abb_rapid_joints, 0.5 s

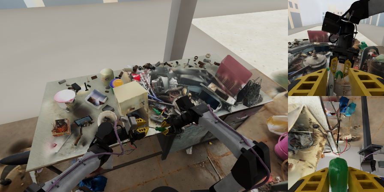R joints 23 95 82 -58 -39 108, 291 -71 190, -1 67 -74, -98 -16 -14, 22. L joints -30 69 37 36 41 -3, 261 35 291, 33 -94 4, -94 -33 2, 30. Camera -61 63 856, 67 -4 -74, -4 -100 2
T_ROB_R: MoveAbsJ [23.2,95.0,82.0,-57.6,-38.5,107.9], vmax, fine, tool0;
T_ROB_R: g_MoveTo 22.2;
T_ROB_L: MoveAbsJ [-29.9,69.4,36.7,36.0,40.9,-3.4], vmax, fine, tool0;
T_ROB_L: g_MoveTo 29.5;

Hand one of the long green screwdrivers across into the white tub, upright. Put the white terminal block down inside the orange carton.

T_ROB_R: MoveAbsJ [23.2,95.0,82.0,-57.6,-38.5,108.1], vmax, fine, tool0;
T_ROB_R: g_MoveTo 9.1;
T_ROB_L: MoveAbsJ [-30.0,69.4,36.7,35.9,41.0,-3.3], vmax, fine, tool0;
T_ROB_L: g_MoveTo 0.0;
